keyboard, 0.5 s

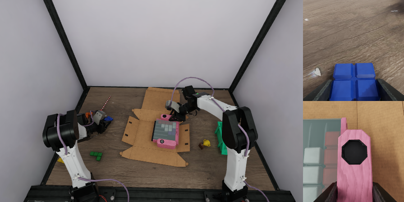R 127 719 531, -59 80 10, 16 0 99, 30. L -276 788 554, 52 43 74, 82 -2 -57, 42. Camera 804, 1 73 68, 100 -1 0

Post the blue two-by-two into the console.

R> f10 x30 L> x11
